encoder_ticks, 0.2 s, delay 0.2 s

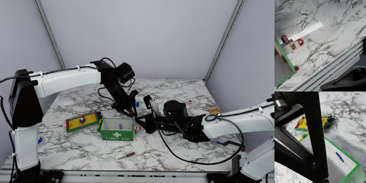R joints 62 87 38 28 -3 29, 200 -8 160, 39 85 -34, 72 -52 -46, 7. L joints -49 113 103 -65 30 -36, 217 13 173, -22 -51 -83, -23 -80 55, 22. Camera -175 -1 643, 76 0 -65, 1 -100 1
2757,3035,2485,2364,2009,2376,7,1488,3334,3225,1313,2393,1636,22

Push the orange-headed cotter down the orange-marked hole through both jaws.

2757,3035,2485,2364,2009,2376,0,1488,3326,3225,1315,2389,1634,21
